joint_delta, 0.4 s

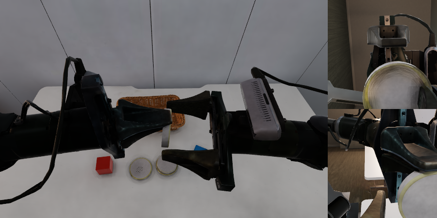R joints 38 61 -47 98 46 -105, 162 -6 452, 14 99 1, 99 -14 0, 83. L joints -29 60 -51 -94 55 8, 159 14 482, 10 -100 1, 0 1 100, 2. Camera 5 16 688, 64 -3 -77, -5 -100 0

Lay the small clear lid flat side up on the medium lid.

R501500499499499505466 L501500500500499500498
